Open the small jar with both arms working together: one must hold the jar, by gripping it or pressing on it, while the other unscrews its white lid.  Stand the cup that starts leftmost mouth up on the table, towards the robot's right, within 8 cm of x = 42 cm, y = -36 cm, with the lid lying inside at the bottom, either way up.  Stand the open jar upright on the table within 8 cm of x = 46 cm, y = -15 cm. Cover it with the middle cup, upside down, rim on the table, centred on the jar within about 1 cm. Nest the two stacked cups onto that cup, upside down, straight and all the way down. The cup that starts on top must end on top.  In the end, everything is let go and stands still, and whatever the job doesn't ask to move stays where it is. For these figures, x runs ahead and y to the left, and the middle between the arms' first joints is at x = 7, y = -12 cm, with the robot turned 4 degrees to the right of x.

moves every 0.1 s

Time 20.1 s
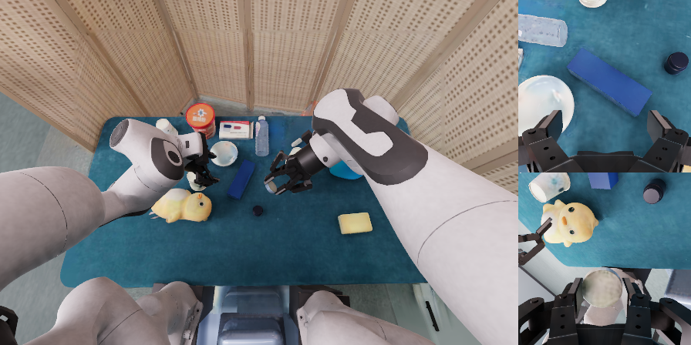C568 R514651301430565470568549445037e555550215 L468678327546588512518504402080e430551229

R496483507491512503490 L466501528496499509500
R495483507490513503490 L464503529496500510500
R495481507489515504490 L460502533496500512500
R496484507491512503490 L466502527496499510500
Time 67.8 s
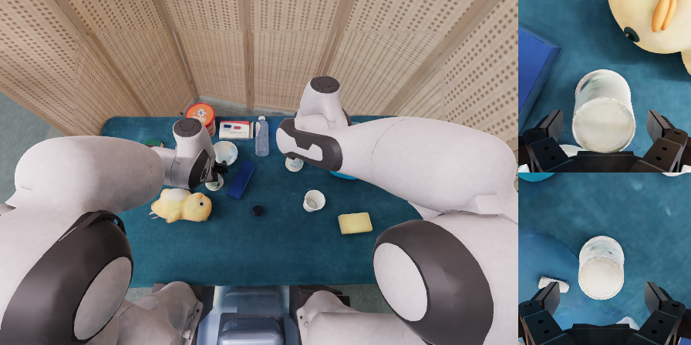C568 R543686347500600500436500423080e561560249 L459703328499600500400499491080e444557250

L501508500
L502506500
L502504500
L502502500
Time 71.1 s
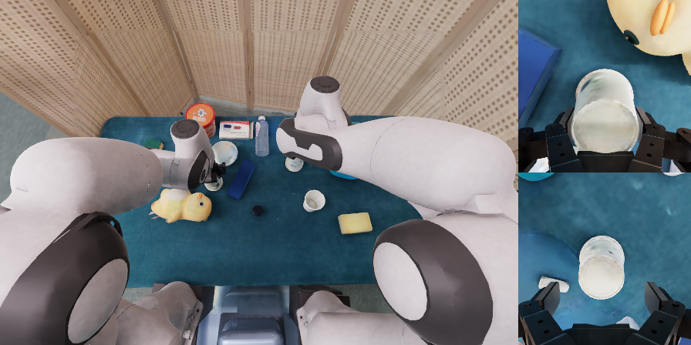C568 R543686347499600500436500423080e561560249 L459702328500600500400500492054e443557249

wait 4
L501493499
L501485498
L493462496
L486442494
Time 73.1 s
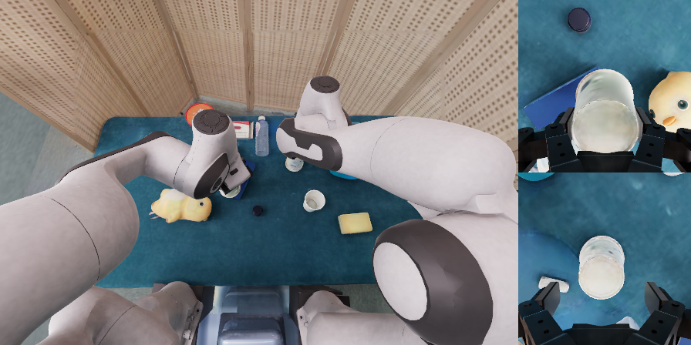C568 R543686347499600500436500423080e561560249 L480675312497600500422498438054e436550222

L533519479501481497490
L530522484501485497490
L526524489501489497490
L523524492501492497490
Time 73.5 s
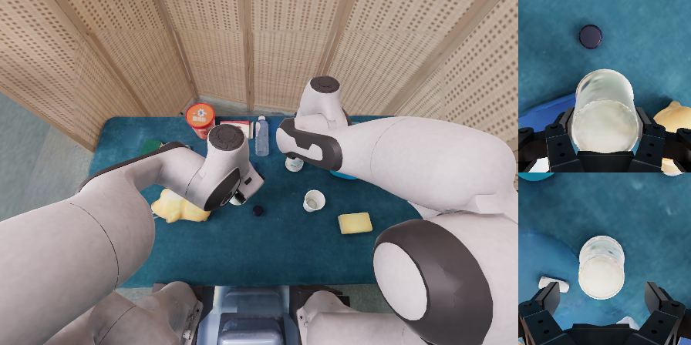C568 R543686347499600500436500423080e561560249 L486679307497600500431498428054e438550223

L520522494500494497490
L518519495500495497490
L517516497500496497490
L517514497501497497490
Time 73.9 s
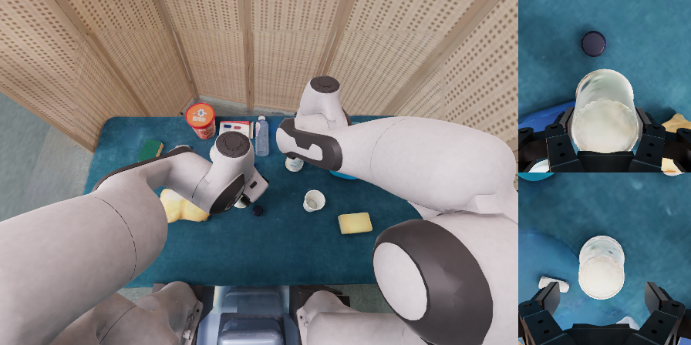C568 R543686347499600500436500423080e561560249 L489684305497600500434498425054e440551226

L517513497501497497490
L516513496501497497490
L515513496500497497490
L513511497500498497490
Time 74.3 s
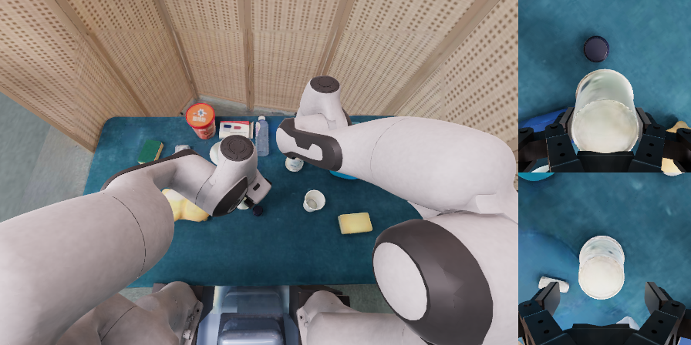C568 R543686347499600500436500423080e561560249 L491686304497600500435498424054e441551227

L512509498500498497490
L511507499501498497490
L511505499501498497490
L511505499501499497490
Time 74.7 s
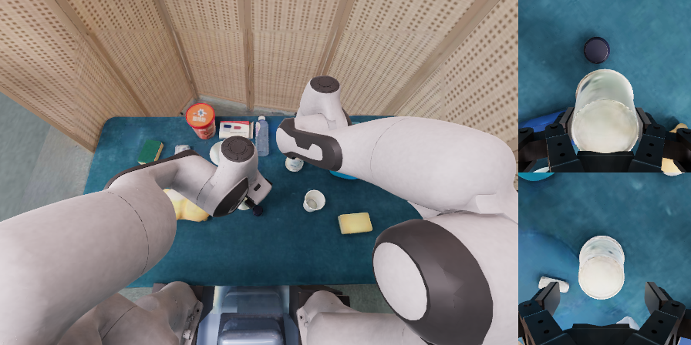C568 R543686347499600500436500423080e561560249 L491686304497600500435498424054e442551228

L510505499501499497490
L508505499
L505504499
L502502499
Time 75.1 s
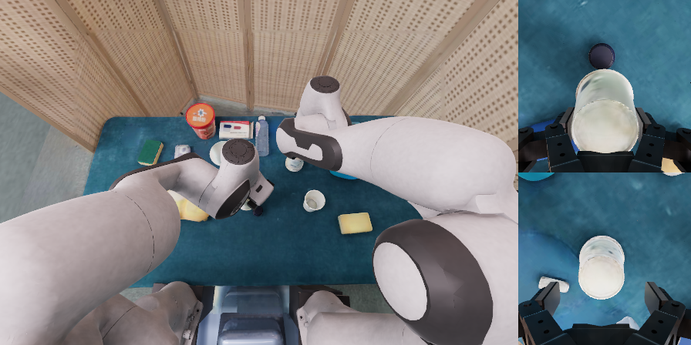C568 R543686347499600500436500423080e561560249 L493688304500600500436500423054e443551229

hold
hold
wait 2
R501512502 L511500494
R501525504 L521502488
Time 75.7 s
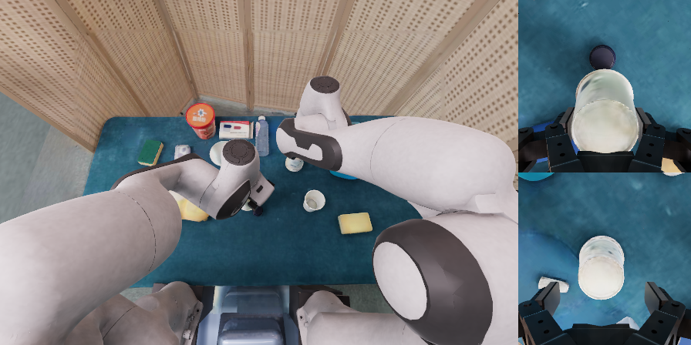C568 R543687347499600500436499423080e561561249 L494688303500600500436500423054e443551229

R501533505 L531503482
R501538506 L536505479
R503535506 L526510485
R504529506 L515514494
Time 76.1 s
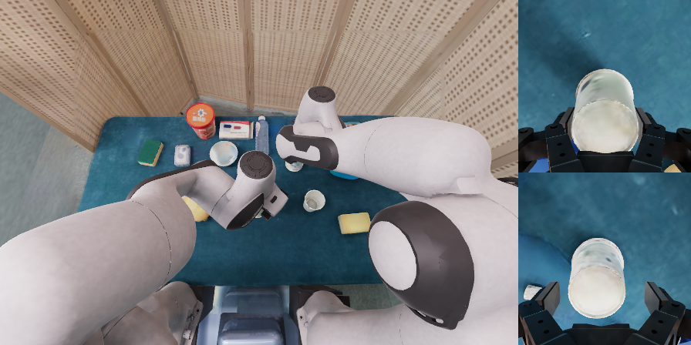C568 R542697347498600498437497423080e562564254 L503689297500600501436501423054e445551229

R504520506502501498500 L505520501
R503513505502501498500 L500525504
R503507505502501497500 L499529504
R503503505503501497500 L498531505
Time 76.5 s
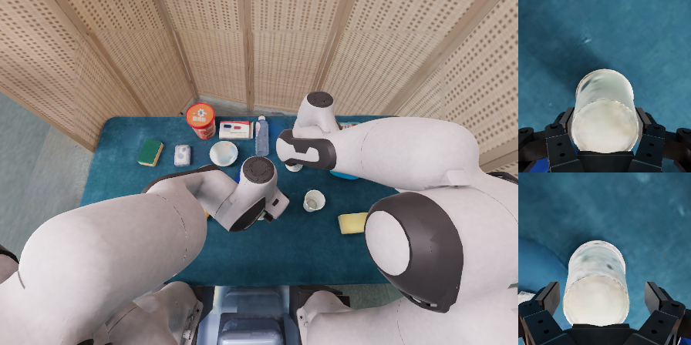C568 R542701347497600498437497422080e563566257 L505694296501600500436501423054e448552233

R503502506503502497500 L496528504
R504501505502502498500 L495524504
R504502504502502498460 L494517504
R504502504502502498460 L493511504
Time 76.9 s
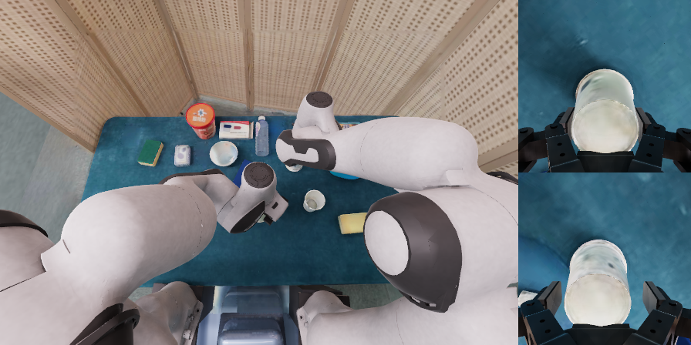C568 R543701347498600499437498423072e562566257 L505702295501600499436500423054e451555239

R503502504502501498460 L493506505
R502502502501501499460 L493503505
R500501501501500499460 L494502506
R500501500500500500460 L494501506
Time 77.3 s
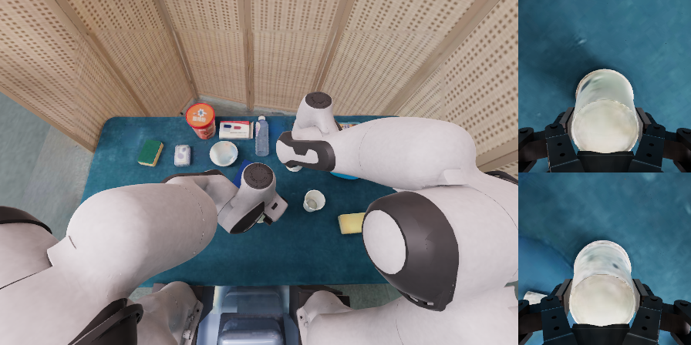C568 R543701348500600500436500423054e562566257 L505703295501600499437500423054e452555239

R500501500500500500460 L494501505
R500501500500500500460 L494501505
L495501505
L497501503
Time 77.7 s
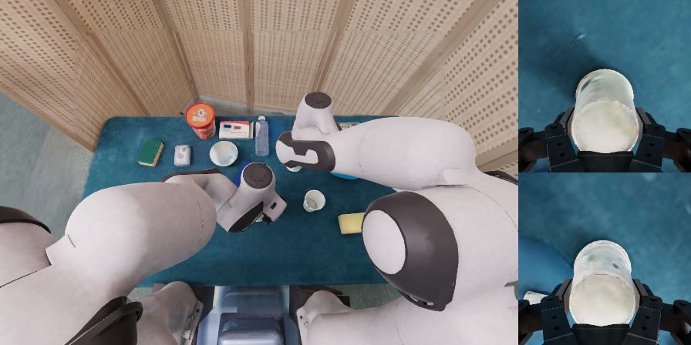C568 R543701348500600500436500423054e562566257 L504703296500600500436500423054e451555240

R501495494 L498501502
R502488488
R502474487
R502459487
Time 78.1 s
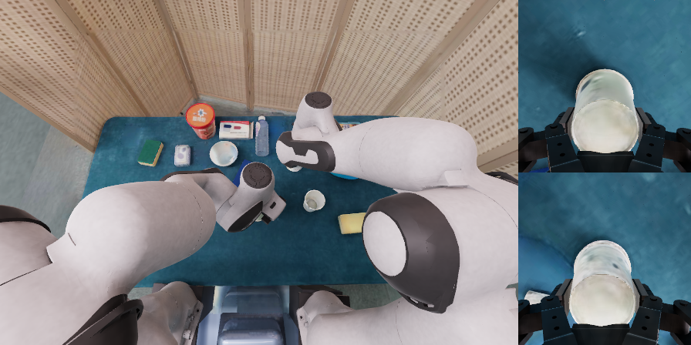C568 R543699348500600501436501423054e562565256 L503703297500600500436500423054e451555240

R502454486
R501447484 L501500500500500500524
R500444481 L501500500500500500524
R500450481497498501490 L501500500500500500524
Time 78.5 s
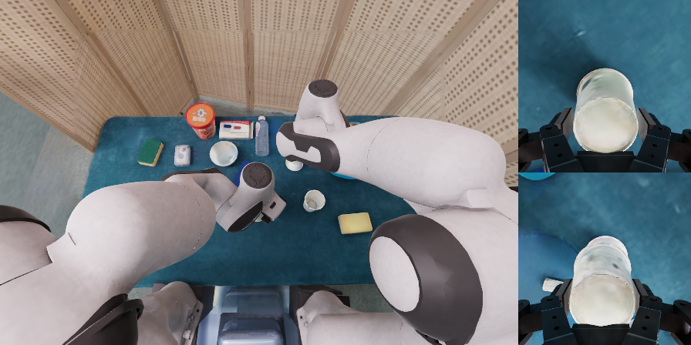C568 R544689349501600503435503424054e560561250 L503703297500600500436500423060e451555240

R503451475497498501490 L501500500500500500518
R505451470497498502490 L501500500500500500508
R507452466497498502490
R515459458497496502490 L500490499
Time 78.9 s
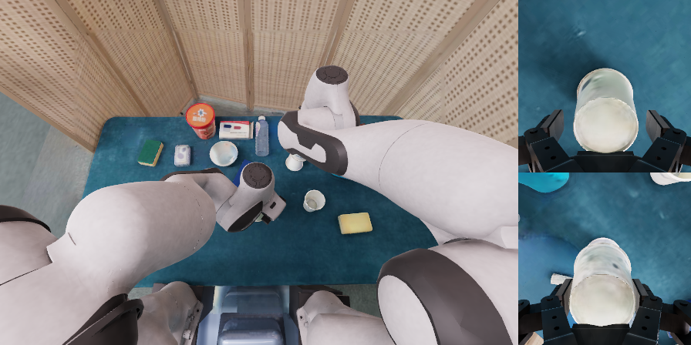C568 R545675346501600502435502424054e559556240 L503703297500600501436500423078e451555240

R521466451498495501490 L499479498
R525474446498494501490 L498470496
R528482443498494501490 L501459500499502500500
R530486441497493501490 L504452503499504500500
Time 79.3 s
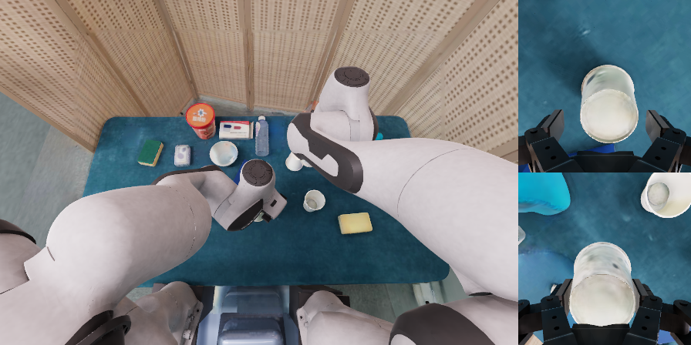C568 R551669337501600502437502422054e558553230 L503699298500600502436501423078e450554237

R530489441498493501490 L508448506498507500500
R530491442498493501490 L515460514498512500500
R529492442498494501490 L521473520497516500500
R528493443499494501490 L526485525497519500500
